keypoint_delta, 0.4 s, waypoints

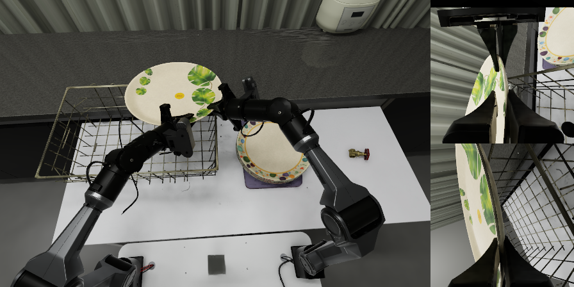R -11 538 407, -76 49 43, 33 86 -39, 3. L -73 527 356, 57 35 74, 16 84 -51, 13. Camera 865, 0 88 47, 100 0 0

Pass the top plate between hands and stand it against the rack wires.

R499499501503506496500499499 L500501500499491506503513492
